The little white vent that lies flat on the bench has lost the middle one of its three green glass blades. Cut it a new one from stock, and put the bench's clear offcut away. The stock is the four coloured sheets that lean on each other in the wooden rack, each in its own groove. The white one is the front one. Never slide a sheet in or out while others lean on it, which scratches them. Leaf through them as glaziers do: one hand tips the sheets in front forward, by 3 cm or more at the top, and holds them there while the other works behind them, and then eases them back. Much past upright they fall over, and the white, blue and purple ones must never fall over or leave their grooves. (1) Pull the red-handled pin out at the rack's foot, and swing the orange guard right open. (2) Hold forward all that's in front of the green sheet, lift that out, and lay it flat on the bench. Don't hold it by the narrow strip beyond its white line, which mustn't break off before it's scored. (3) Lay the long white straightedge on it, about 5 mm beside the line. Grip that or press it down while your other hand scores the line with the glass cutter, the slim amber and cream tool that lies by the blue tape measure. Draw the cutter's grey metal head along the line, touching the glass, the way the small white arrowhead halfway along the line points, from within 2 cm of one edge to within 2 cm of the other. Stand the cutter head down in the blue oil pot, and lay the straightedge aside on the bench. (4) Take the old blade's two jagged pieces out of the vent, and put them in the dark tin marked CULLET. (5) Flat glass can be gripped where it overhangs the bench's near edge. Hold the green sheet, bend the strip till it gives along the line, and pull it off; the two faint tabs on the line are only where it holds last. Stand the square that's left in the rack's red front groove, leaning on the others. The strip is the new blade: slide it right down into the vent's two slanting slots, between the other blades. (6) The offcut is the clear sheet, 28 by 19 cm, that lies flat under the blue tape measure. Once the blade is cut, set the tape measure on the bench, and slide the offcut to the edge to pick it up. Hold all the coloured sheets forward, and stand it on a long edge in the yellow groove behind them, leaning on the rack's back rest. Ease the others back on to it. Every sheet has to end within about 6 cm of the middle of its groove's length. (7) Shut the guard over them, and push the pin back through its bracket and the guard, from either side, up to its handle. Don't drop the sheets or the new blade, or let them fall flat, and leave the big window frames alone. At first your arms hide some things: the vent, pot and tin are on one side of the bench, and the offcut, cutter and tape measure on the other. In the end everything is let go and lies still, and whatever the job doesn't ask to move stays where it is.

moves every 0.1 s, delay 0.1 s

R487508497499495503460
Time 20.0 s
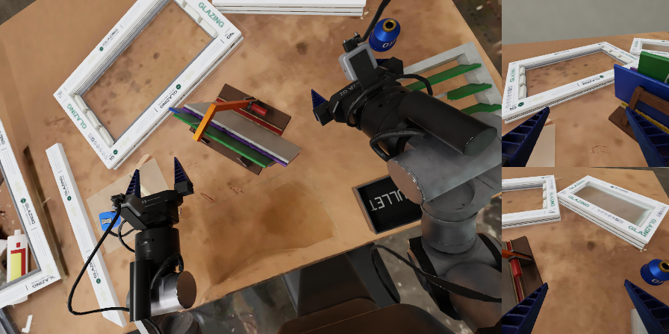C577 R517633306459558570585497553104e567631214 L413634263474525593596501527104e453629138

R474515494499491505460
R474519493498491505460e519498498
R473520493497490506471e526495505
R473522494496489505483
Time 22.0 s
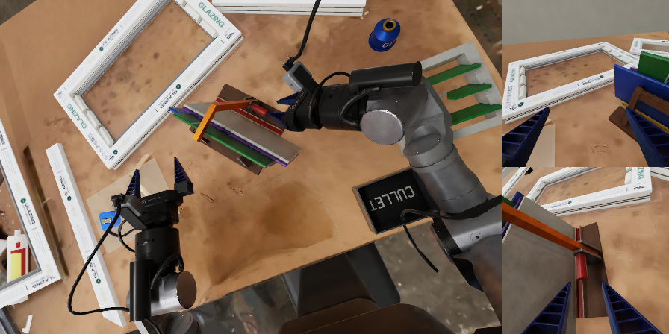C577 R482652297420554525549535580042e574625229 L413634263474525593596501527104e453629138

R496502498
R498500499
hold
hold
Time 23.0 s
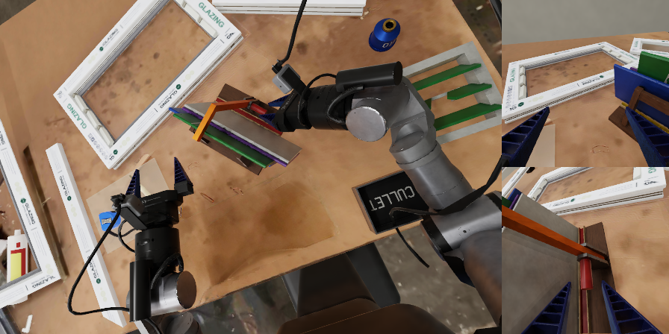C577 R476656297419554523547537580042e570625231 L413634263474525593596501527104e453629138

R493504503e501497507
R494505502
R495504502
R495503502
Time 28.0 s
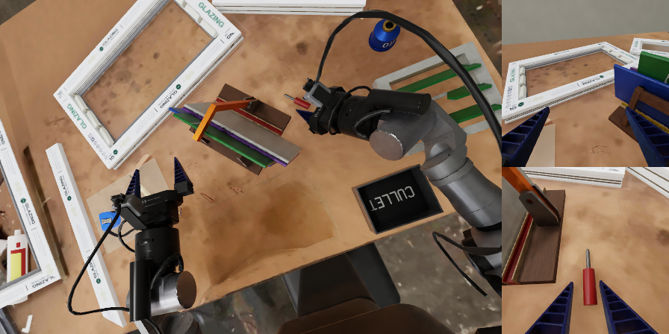C577 R499671304430558541550500586037e586623223 L413634263474525593596501527104e453629138

hold
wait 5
R497484499500499500492
R494468498500499501492
R481459496502496503495
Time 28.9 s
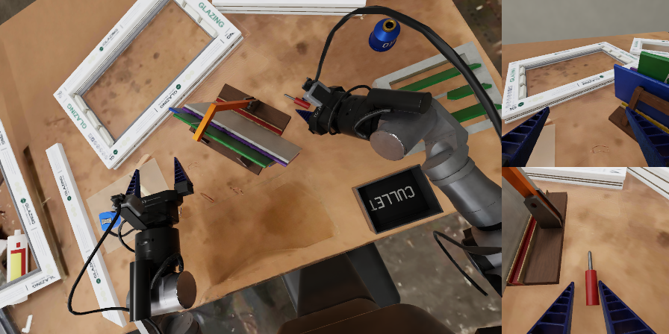C577 R498667304429558540550500587032e586623224 L413634263474525593596501527104e453629138

R471462491502493504500
R463462488501491506500
R460463487501491506500
R458462487501491506500
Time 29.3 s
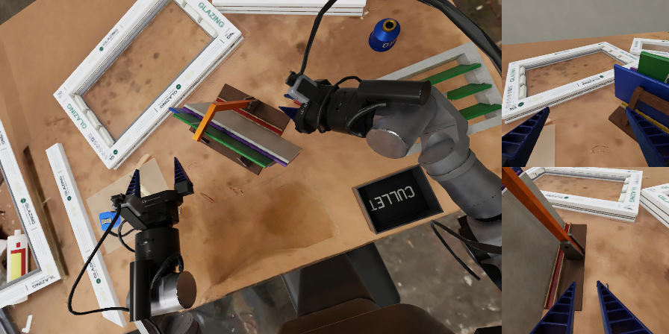C577 R486652300422552535541502591030e583622229 L413634263474525593596501527104e453629138

R458462485501490506500
R459462486501490506500
R460462486501490506500
R476478492500495503500
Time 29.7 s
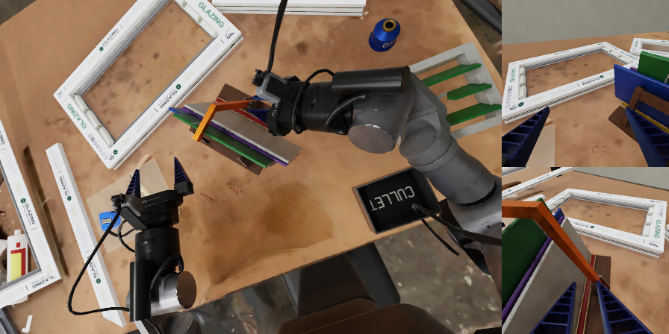C577 R469636294413544524528504596030e576621236 L413634263474525593596501527104e453629138

R493495498
R500503499
hold
hold
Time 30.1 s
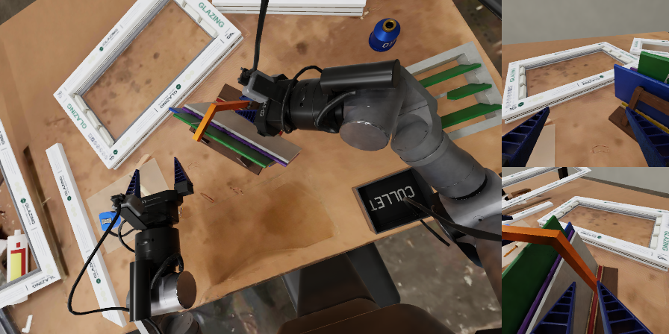C577 R465632293412543521526504597030e573620239 L413634263474525593596501527104e453629138

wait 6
R489505503
R479511505
R481508509499501501500
R488505514496504501500
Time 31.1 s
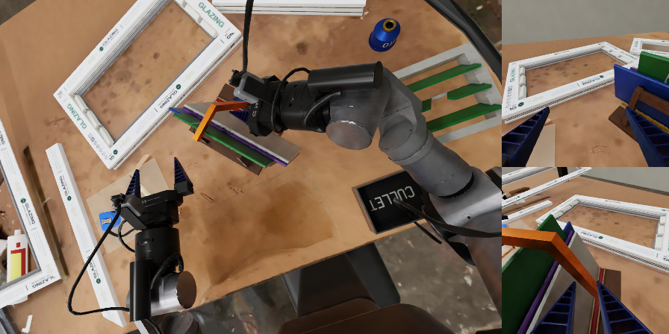C577 R460635294412543521526505596030e569620240 L413634263474525593596501527104e453629138

R501498522493509503500
R512492529490512504500
R519492535490514504500
R519496533489514504500
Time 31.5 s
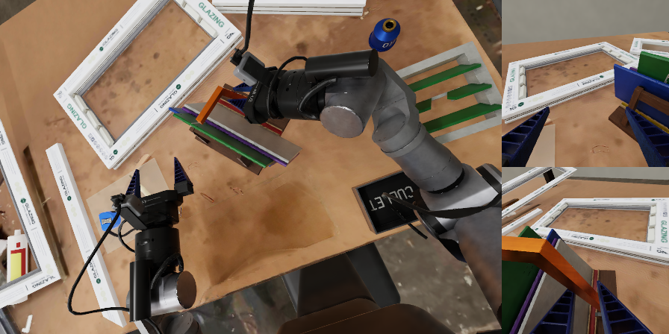C577 R461635303414543527537518591030e566620241 L413634263474525593596501527104e453629138

R518500532489514505500
R518503531490513505500
R518507531490513505500
R518509530489513505500
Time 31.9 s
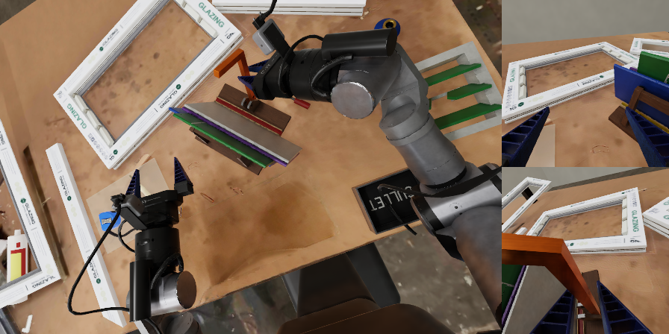C577 R468636315417543536552535578030e565620242 L413634263474525593596501527104e453629138

R517513528490513505500
R517515527491513505500
R515517523492512505500
R512517519493510504500
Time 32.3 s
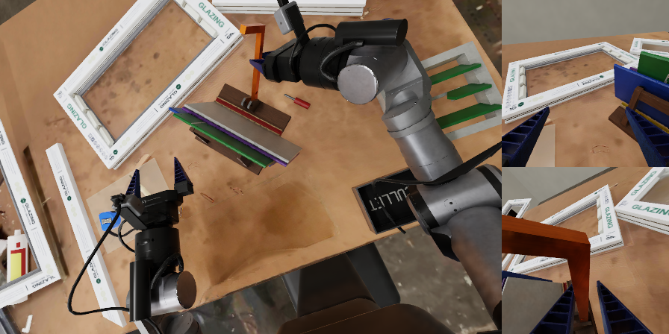C577 R474641326421543544561549562030e563620242 L413634263474525593596501527104e453629138

R510514515494508503500e503498502
R506508509497505502500e506497503
R505507507499504501500
R504508506498504502500
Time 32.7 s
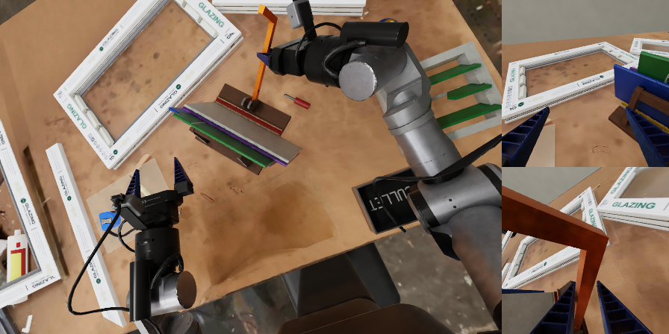C577 R477646331424543549565555552030e563619242 L413634263474525593596501527104e453629138

R505510505497504502500
R505508505497503501500
R505507504498503501500
R504505505498503501500
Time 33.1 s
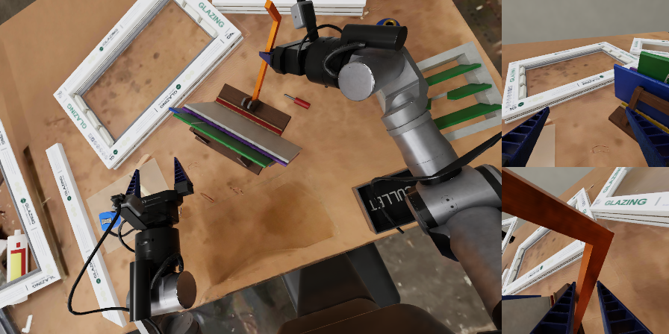C577 R478649332425543551566558547030e563620242 L413634263474525593596501527104e453629138

R504505505498503501500e505498503
R504506505e506497503
R503504504500501500500
R502502502
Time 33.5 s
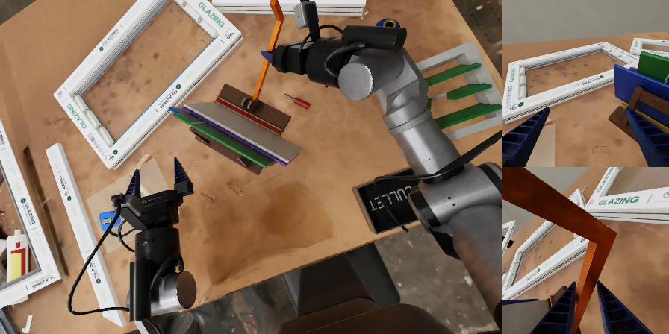C577 R479651334426543552567560544030e564619243 L413634263474525593596501527104e453629138

hold
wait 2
R504495497
R507491493501499500500
R516488487502498499500 L497494498495501494460
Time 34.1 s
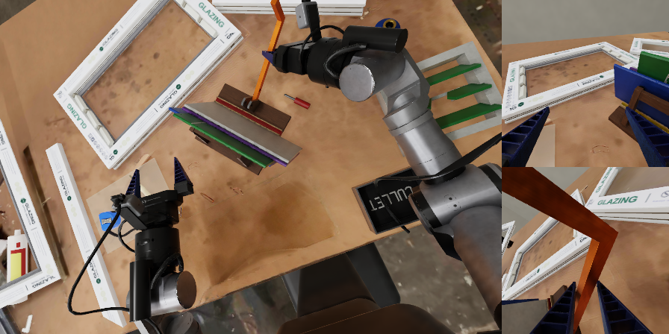C577 R480650333426543552566560544030e565620242 L413634263474525593596501527104e451629138

R523487482 L493487496489502489460e452494510
R517494473507497498500 L493479498489502489460e445492518
R509501467513493497500 L498482500489501489460
R503504476508495498500 L500488501494500493467
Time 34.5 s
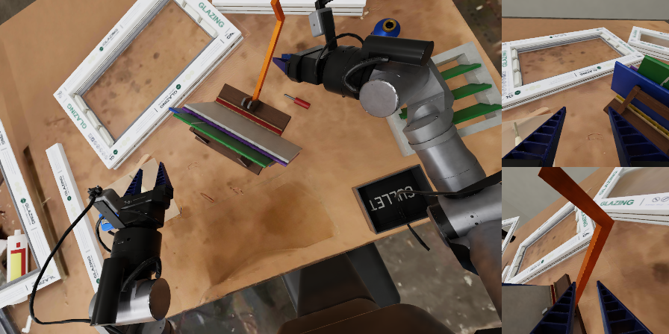C577 R486647325425541552566555552030e573622235 L412631261481543588596489526051e438627143

R504503477508495497500 L501488503495500494483
R504502470512493496500 L505493502491500490500
R504505474508494497500 L502490504494500493500
R505502474508494497500 L505493504494498493500
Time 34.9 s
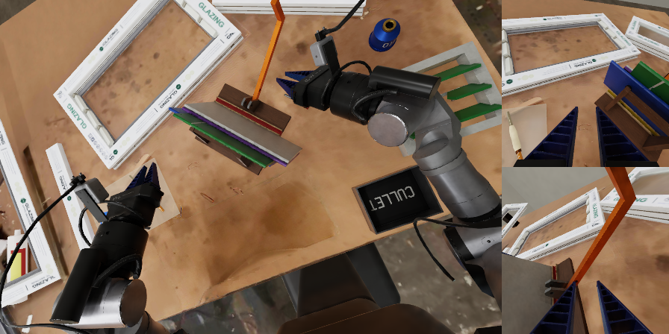C577 R488648314422537551563544564030e580625226 L413627262487554583594480527026e429626153

R508499469511492496500 L509495504491497491500
R507502471508493497500 L509493505493499493500
R509499473508494496500 L509494505493499493500
R511497468509492495500 L512496505491497491500e481484525
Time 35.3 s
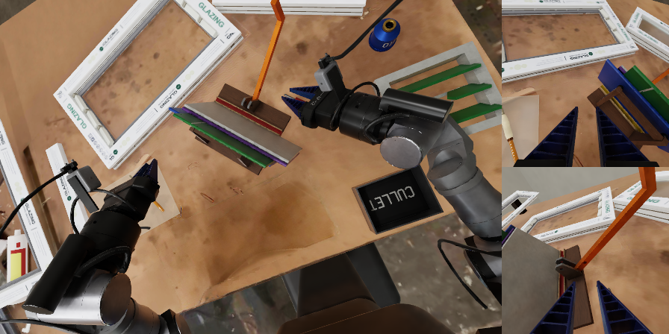C577 R491649303419534548558532575030e588624218 L416625263492564576590472533026e423623165

R510498469508492496500 L512494506493497492500e478482521
R511496470508492496518 L513496505492497493500
R513494467508491495518 L517497506491495492500
R512495470507492495511 L517495507493496493500e488482524
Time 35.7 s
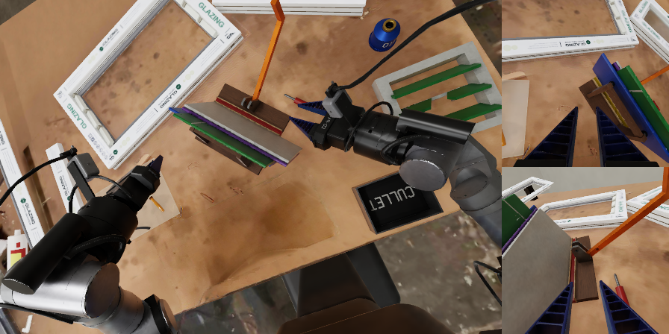C577 R496647291416534543550518584041e598620212 L421624265496573568584465542026e417616175

R511493470507490495500e521485488 L521496507492495493500e488479524
R511491468508488494500 L523496507490492494500
R510493478506492496500 L520496506493495495500
R506493478505490496500 L521497506493493496500
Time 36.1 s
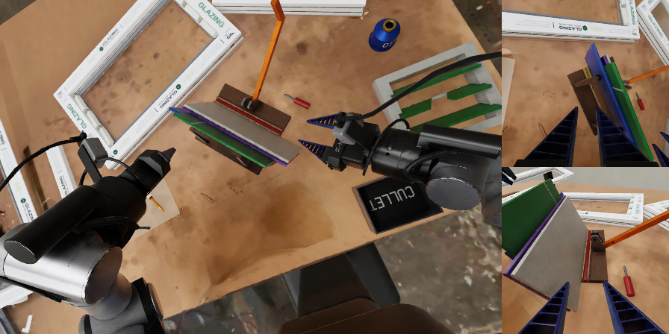C577 R501645279413536534538505592047e607613208 L430622268499581559575462554026e413608186

R506491475507486495500 L529497506491489494500e485462526
R504493484505491496500 L521497505494494498500e487469518
R500496489504492497500 L517498505495494499500
R497495488505490497500 L522498504494491498500
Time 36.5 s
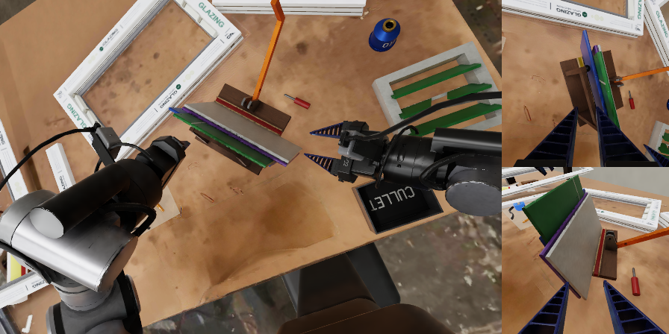C577 R503642271411539524525497597047e613607210 L439621270498586550565463567026e409597194

R497495489505490497500 L525496505495492498500e502474523
R497497493503494498500 L511498503497495500500
R496498495503495498500 L509499502498496500500
R495499495503495499500 L511499501498495499500e501485510
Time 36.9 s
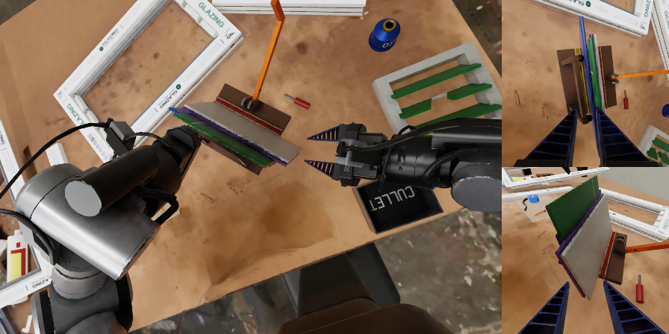C577 R502641268410541517514490599047e614604213 L447620271495589545556465575026e411589201

R495498495503495499500 L513498502498496500500e500482510
R496499496502496499500e502495510 L508498502498496501500
R497499497502496499500e502494510 L507500501499497500500
R497499498501497499500 L507500500499497500500e498486504
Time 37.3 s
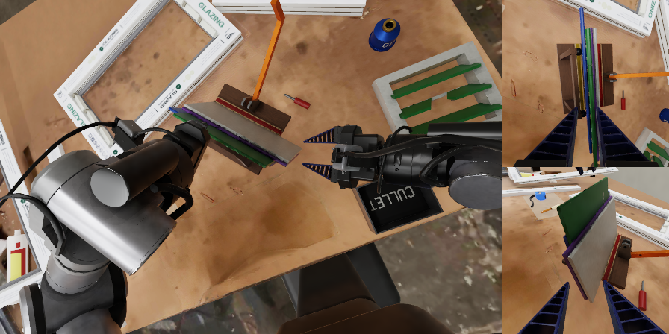C577 R500640266410542512507487599047e614603216 L451619272493590542551467579026e412584205

R497500498501497499500 L506500501499497500500e496481504
R497500498502497499500 L504498502499498500500
R498500498502497499500 L505499501499498500500
R499500498 L504499501
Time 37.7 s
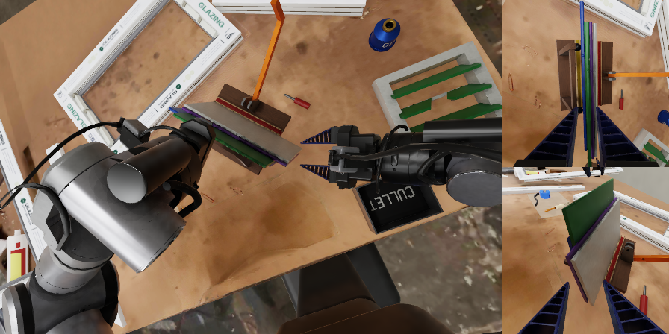C577 R499640265410542510503484599047e614603218 L454619272492591540548468582026e411580207

Le496486501
Re502495504 Le495486499
Re502495504 L498500500
hold
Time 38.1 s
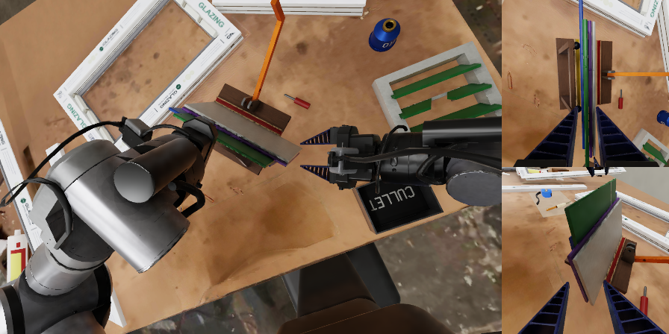C577 R499640265410543509502484599047e614602219 L455619272492591540548468582026e411577207

hold
hold
R487504501
R475509501
R471511501
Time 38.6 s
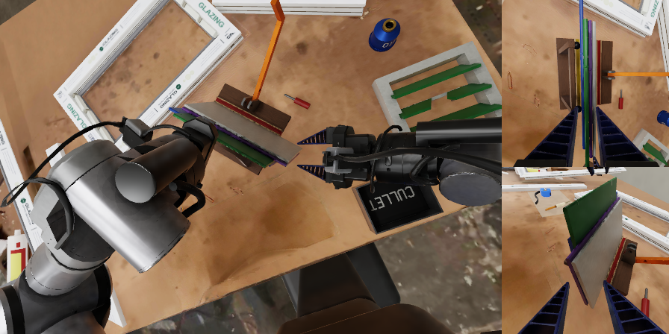C577 R496642266410543509502484599047e613604221 L455619272492591540547468582026e411577207

R475511502
R485507501
R496503504
R503502507
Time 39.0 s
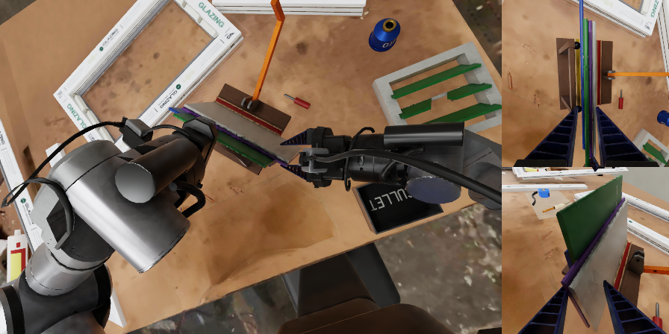C577 R488645266410542509502484599047e606610224 L455619272492591540547468582026e411577207

R505501510
R507501512e505491509
R507500512e505490510
R506501509
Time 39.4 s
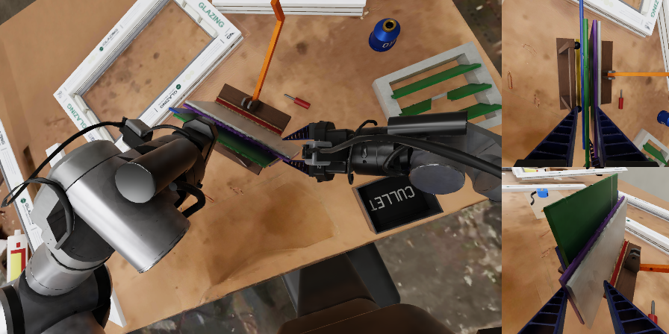C577 R490645269410542508502484599048e607608227 L455619272492591540547468582026e411577207

R504501507
R503501506
R503500506
R503500507
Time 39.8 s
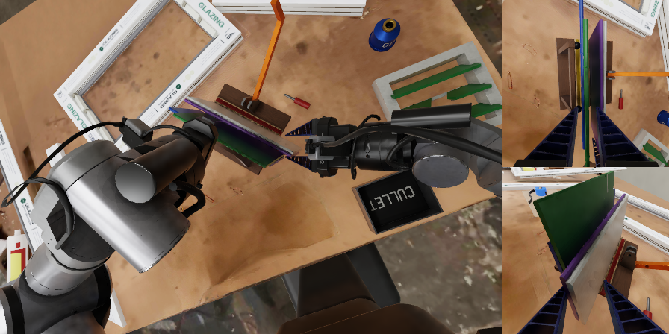C577 R491645271410543508502484599048e608606228 L455619272492591540547468582026e411577207

R504500508e503493506
R504500507e503493506
R502500503
hold
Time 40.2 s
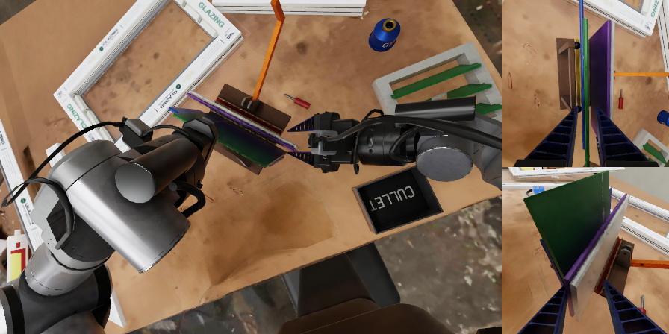C577 R492645274410543509502484599048e608604230 L455619272492591540547468582026e411577207

hold
hold
L501509503
L502517505
L502519504499499500500
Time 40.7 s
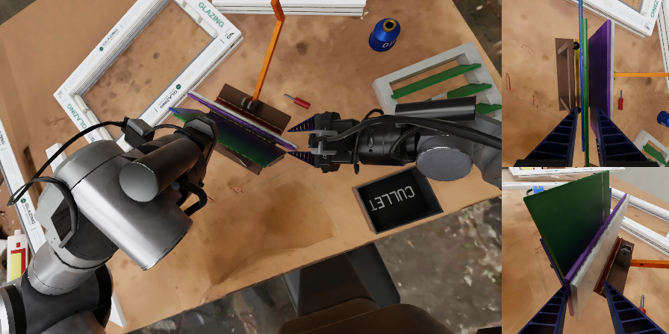C577 R492645274410543509502484599048e608604230 L455621273492591541547468582026e411577207

L501512503e497488500
L501509503e495484500
L499507504
L501508503
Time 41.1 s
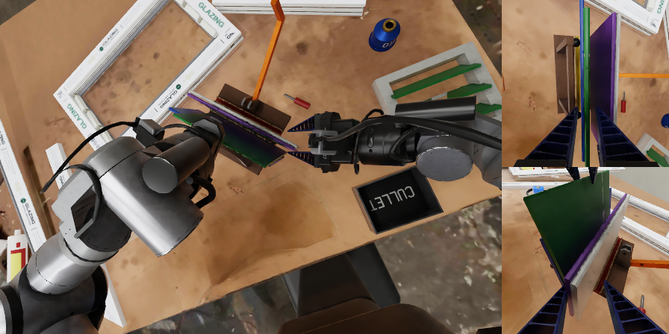C577 R492645274410543509502484599048e608604230 L456627274491591540547468582026e410575207

L501507503
L501507502e499493501
L501507502e499492501
L499505503
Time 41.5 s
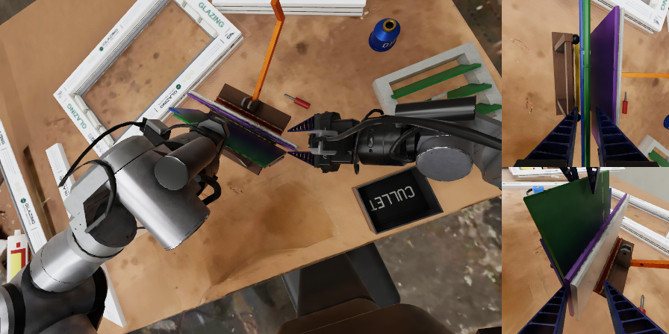C577 R492645274410543509502484599048e608604230 L456630275492591540547468582026e410575207

L500503502
hold
L501500501500500500474
L500500501500500500474
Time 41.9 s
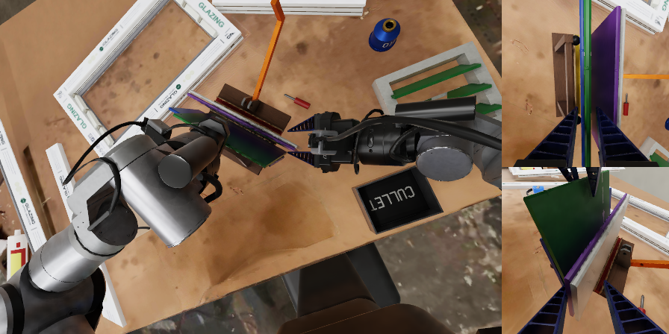C577 R492645274410543509502484599048e608604230 L456631275491591540547469583020e410574207

L500500501500500500487
L500500500500500500494
L500500500500500500494
L500500500500500500494
L500501500
L500501500
L500500500
hold
L501493503496500502493
L503485506493500504493
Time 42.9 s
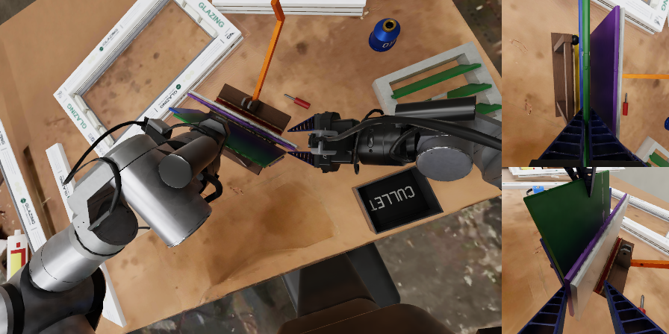C577 R492645274410543509502484599048e608604230 L456631276491592539547469583007e411574208

L500470501496500503494
L494459495
L493453494e492463494
L495453493e493460493
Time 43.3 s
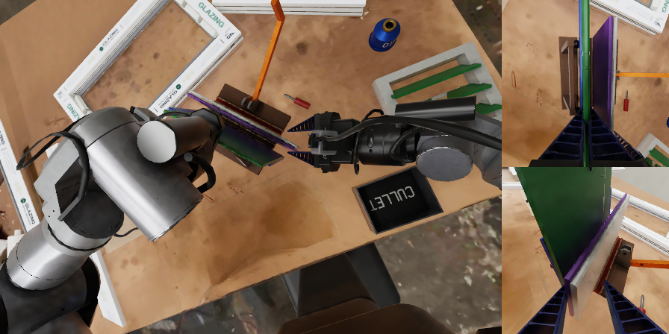C577 R492645274410543509502484599048e608604230 L456619274489594533548476585007e413566211

L494453494
L494453493
L495453493
L494453493e498464489
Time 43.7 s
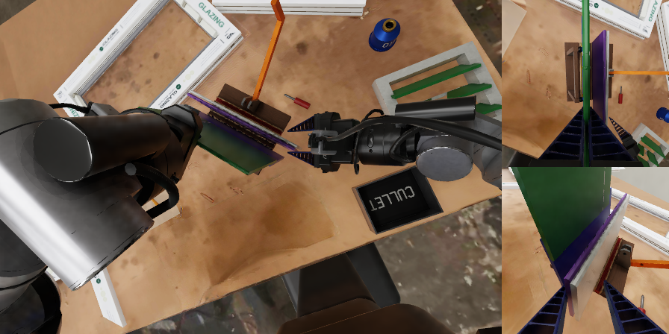C577 R492645274410543509502484599048e608604230 L453601270488594533548476584007e411553209

L497471497e499473491
L498487503
hold
L501498501
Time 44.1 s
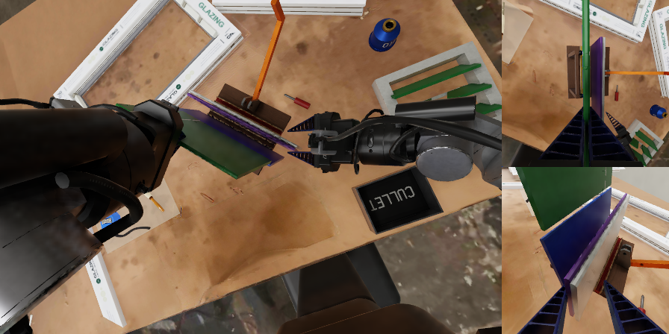C577 R492645274410543509502484599048e608604230 L452592268488593534548475584007e411546206

L501498501
L501498501
L501498501
L501498501
L501498501
L501498501
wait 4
L489489498502503493494
L479479496503507486494
L482485497502504490494
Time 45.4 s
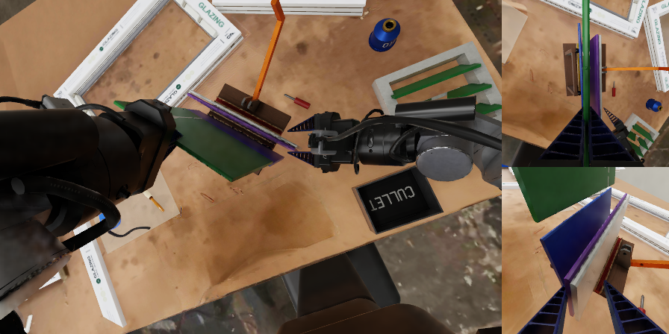C577 R492645274410543509502484599048e608604230 L450589268496593536550471581007e408546202

L484495493502504490494e479499469
L479497487503508486494e473503457
L468502483504507486494
L472507480504508485494
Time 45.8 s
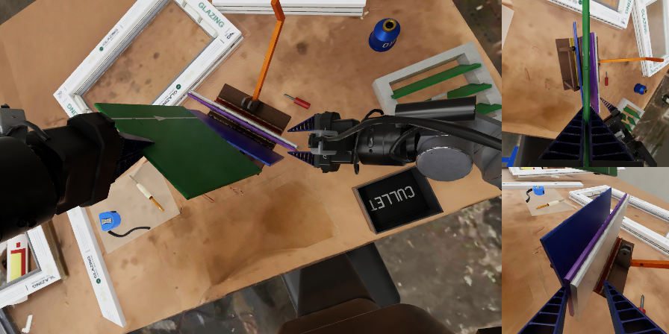C577 R492645274410543509502484599048e608604230 L442585264516590540552458574007e398547187

Re502495504 L481507485502504491494
Re502494505 L483509485501503492494
L482511481503507489494
L477513481502504490494
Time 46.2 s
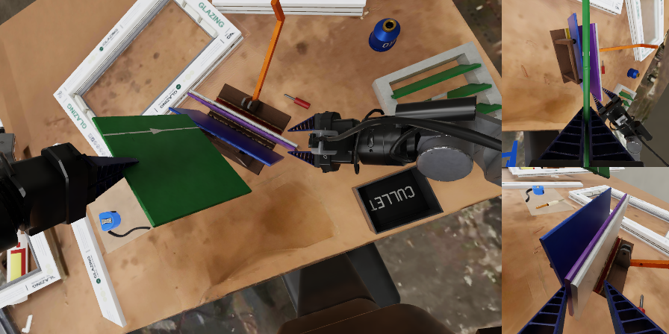C577 R492645274410543509502483599048e609603231 L434588257534584542552446566007e392551172

L479513480502504491494
L480514477504505490494
L477518476503504490494
L486512485501501494494
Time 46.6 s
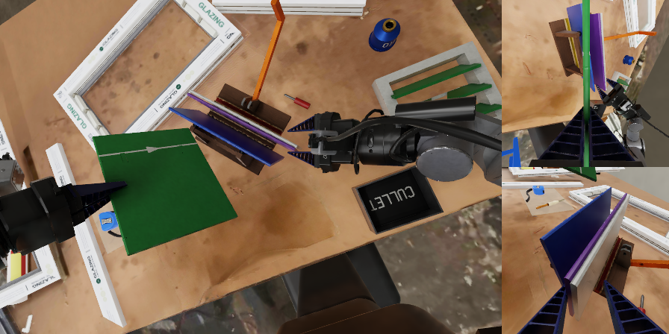C577 R492645274410543509502484599048e609603231 L425593248549576542550436558007e391551157

L487511485501501495494
L486512479503504493494e503496482
Re502495504 L479519473502503493494
Re502495504 L488511484501501496494
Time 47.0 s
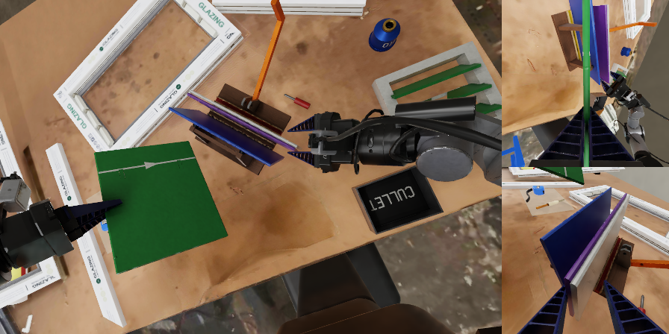C577 R492645274410543509502484599048e609603231 L419598240557570543547429553007e392549150

L489511483501501496494
L488513477503504495494
L482520471502503494494
L490511482501501496494
